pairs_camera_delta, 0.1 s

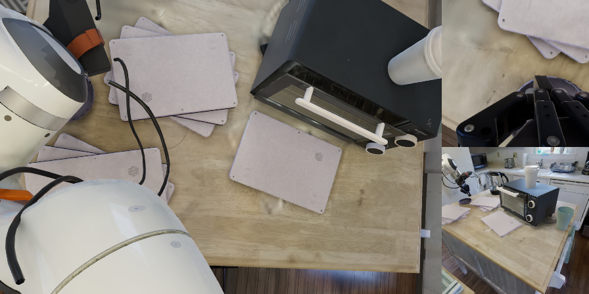R -271 -150 635, 1 -10 100, 36 93 9, 2. Camera 735, 26 -8 -96

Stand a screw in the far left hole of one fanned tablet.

position x=+6 y=-26 z=-7 rotation rx=+7.5 ry=+9.6 rz=-2.4 grip=-2
